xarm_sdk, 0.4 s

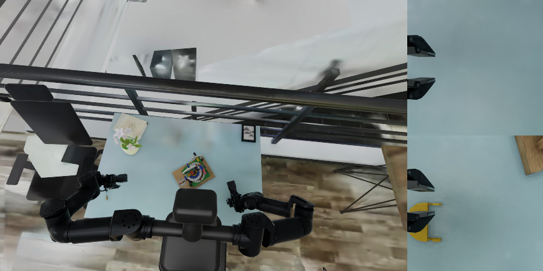R 161 -228 61, 11 5 -99, 33 -94 -1, 32. L 210 543 102, 6 -7 -100, -98 -21 -4, 34. Camera 72 -22 1427, 37 1 -93, 8 -100 2
right.set_servo_cartesian([161.1, -228.0, 60.7, -179.5, -6.7, 19.1])
right.set_gripper_position(253)
left.set_servo_cartesian([209.6, 543.3, 102.4, -177.6, -4.6, -78.3])
left.set_gripper_position(272)

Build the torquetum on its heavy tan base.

right.set_servo_cartesian([161.5, -232.8, 59.0, -180.1, -6.4, 18.3])
right.set_gripper_position(257)
left.set_servo_cartesian([163.3, 625.4, 78.7, -172.6, 5.9, -76.0])
left.set_gripper_position(283)
